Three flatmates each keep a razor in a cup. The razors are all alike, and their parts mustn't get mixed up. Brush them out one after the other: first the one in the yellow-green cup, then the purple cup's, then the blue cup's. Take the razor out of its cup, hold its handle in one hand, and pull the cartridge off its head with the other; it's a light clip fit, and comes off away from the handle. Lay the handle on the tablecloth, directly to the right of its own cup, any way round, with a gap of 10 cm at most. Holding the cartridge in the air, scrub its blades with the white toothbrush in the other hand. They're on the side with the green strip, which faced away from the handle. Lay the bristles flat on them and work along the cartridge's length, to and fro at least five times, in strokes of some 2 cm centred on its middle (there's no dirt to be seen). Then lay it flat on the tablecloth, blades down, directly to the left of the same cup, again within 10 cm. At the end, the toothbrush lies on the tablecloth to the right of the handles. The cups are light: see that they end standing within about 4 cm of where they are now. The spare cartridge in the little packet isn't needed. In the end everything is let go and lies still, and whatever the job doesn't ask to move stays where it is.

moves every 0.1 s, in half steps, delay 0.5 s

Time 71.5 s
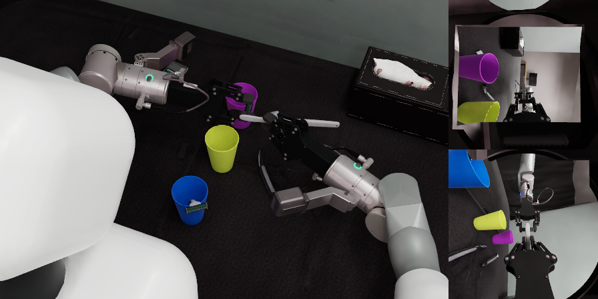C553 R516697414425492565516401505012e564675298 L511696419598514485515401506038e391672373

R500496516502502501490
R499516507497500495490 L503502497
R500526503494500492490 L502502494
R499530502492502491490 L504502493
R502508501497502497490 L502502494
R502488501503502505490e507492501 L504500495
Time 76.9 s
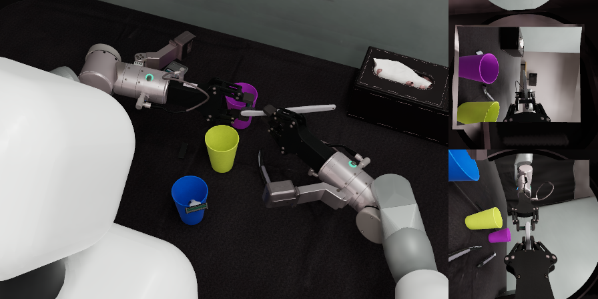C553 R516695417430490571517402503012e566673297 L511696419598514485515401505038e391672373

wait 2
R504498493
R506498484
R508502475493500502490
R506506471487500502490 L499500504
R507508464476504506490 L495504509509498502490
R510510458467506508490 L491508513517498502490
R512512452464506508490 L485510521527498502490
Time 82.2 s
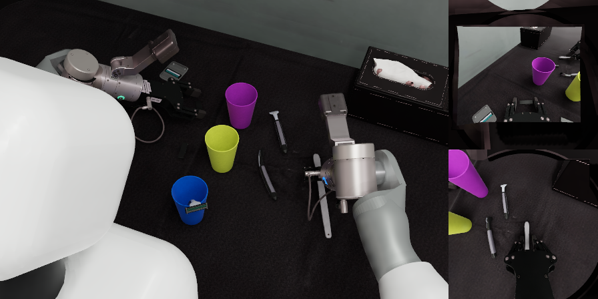C553 R545733410497583556600500505025e566674294 L487733453584551519522499403052e389663379

hold
hold
hold
hold
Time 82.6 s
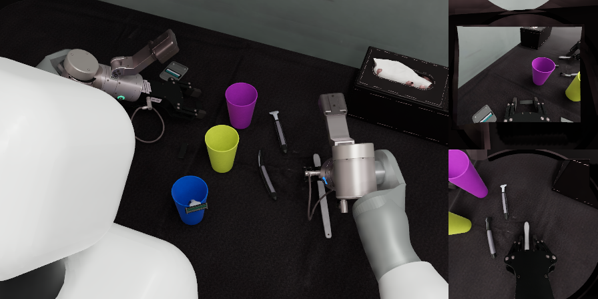C553 R545733410497583556600500505027e566674294 L487733453584551519522499403052e389663379

hold
R498496496500500500507 L499490492502500501500
R498490493500500500507 L497480485502502501500
R493484484502498501505 L496466465507514504500
R492480475 L495458451512522508500
R496486480e519482484 L497468466509516505500
R492486482504498501500e523478480 L499468465509514505500
R494480476508496499500 L496464449510518506500
R489480470509494502500 L497454442512522508500
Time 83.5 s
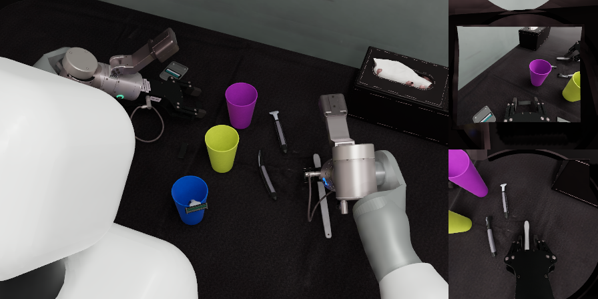C553 R545732409497583556600500505033e566673293 L487730451584552518520501402052e386662379

R491492479503496503500 L497472466506514505500
R494490482504496501500 L501472464506514502500
R488484477509496502500 L499466449510518503500
R491482471509496502500 L500458439512522505500
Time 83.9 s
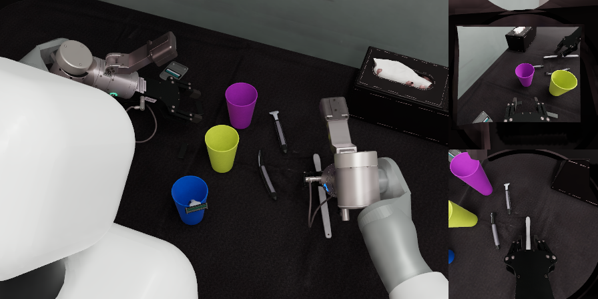C553 R544728404496580559600500507033e570671288 L486721441583555510505510401052e378657379

R493490481 L498474462507514504500
R493488481504496501500 L500476463507514504500
R488484477507494504500 L500470448510518503500
R491484471509494502500 L504460437511522502500
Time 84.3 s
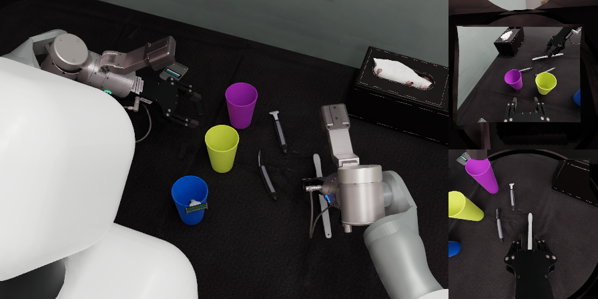C553 R543726400493578563600501509033e573668282 L486715432582557503493516402052e373653378

R494490482 L500478463506514502500
R491490479506498502500 L501478462507516504500
R488482474510496503500 L501474446512522505500
R491486471507494501500 L505470449510522501500
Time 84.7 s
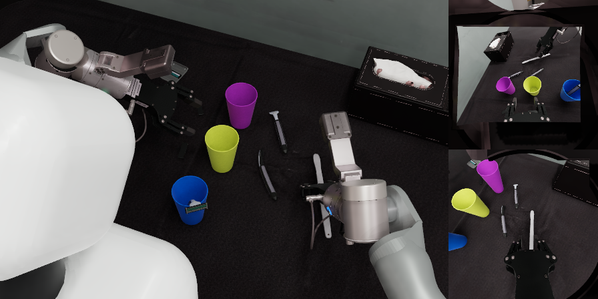C553 R541723396490575566599503512033e575666276 L486709422581559497480522405052e368649377

R489484470509494502500 L505472449511526499500
R487480466512494505500 L507472443514532502500
R487482460510494503500 L507474446516534500500
R487482460511492502500 L506476456515536497500e510502506
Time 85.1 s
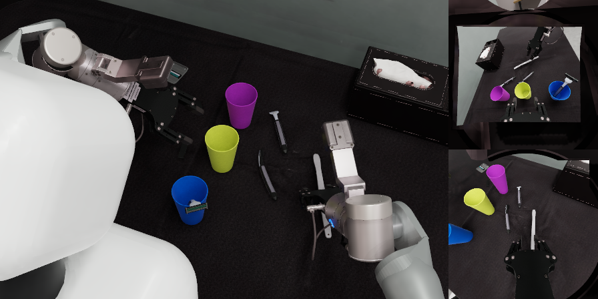C553 R540720391488570570599503514033e577661270 L487703412578561489466527410052e366646377

R486480461513492503500 L506484468511528499500e510506506
R488484461511494502500 L507488480507518498500
R487486463511494502500 L503494490526528491500
R484486463510492503500 L502498501544540482500
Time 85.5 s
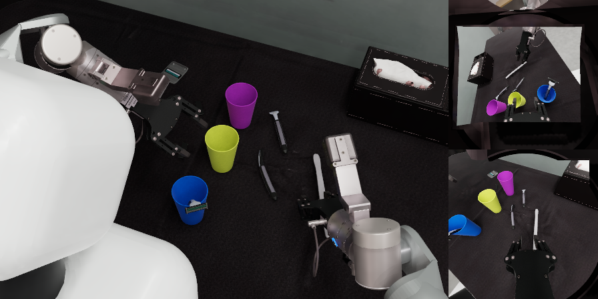C553 R538717386484565574598504518033e578655263 L487699402575563480450534420052e366644378

R484488463510492503500 L502498501561554475500
R486486464511494502500 L499500502573564470500
R486488464510494503500 L500498500574568469500
R486488467510494503500 L500498500573568470500
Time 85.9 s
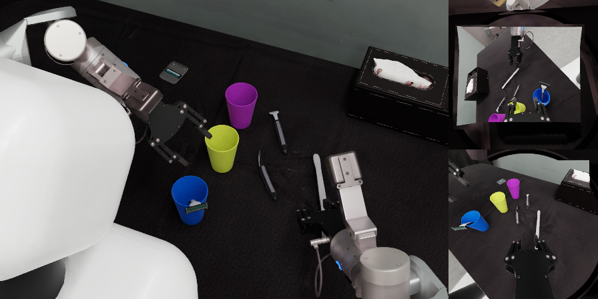C553 R537712379480557580597504522033e580645256 L488696396571564471435543437052e368644379

R488490468511494502500 L503498497573568470500
R486490470512492505500 L503496497573570467500
R488490471512494505500 L501496496580576465500
R494492474511494502500 L498500493591586465500
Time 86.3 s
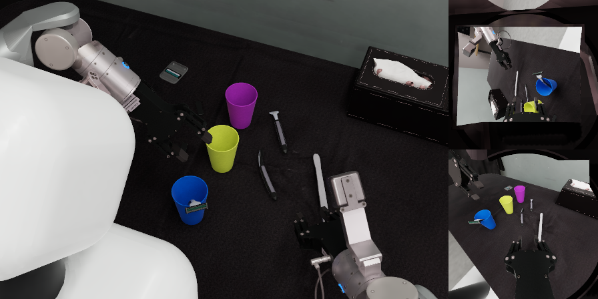C553 R535708373475548584596504527033e581636253 L488696396571565472432573497052e369645379

R491492474511494502500 L493502489605600461500
R492492475511496502500 L487504481618614461500e498452517
R494492476509496502500 L478508473614614466500e497452516
R495494478509496502500 L470514467604606473500e497456513
